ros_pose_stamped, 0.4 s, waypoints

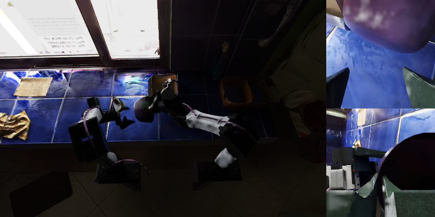R 293 119 194, 62 72 -31, 13 -49 -86, 6. L 282 200 94, 39 -86 -34, -91 -40 -4, 85. Camera -175 18 983, 48 0 -88, -2 -100 -1
right_pose: {position: {x: 0.2927, y: 0.1188, z: 0.1937}, orientation: {x: -0.803, y: 0.112, z: -0.317, w: 0.493}}
right_gripper: {position: 0.0062}
left_pose: {position: {x: 0.2815, y: 0.2001, z: 0.0943}, orientation: {x: 0.679, y: -0.455, z: 0.490, w: 0.302}}
left_gripper: {position: 0.0853}

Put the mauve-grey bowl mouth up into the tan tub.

right_pose: {position: {x: 0.3172, y: 0.1129, z: 0.2634}, orientation: {x: -0.822, y: 0.013, z: -0.343, w: 0.455}}
right_gripper: {position: 0.0000}
left_pose: {position: {x: 0.2734, y: 0.2368, z: 0.1402}, orientation: {x: 0.787, y: -0.389, z: 0.425, w: 0.222}}
left_gripper: {position: 0.0841}
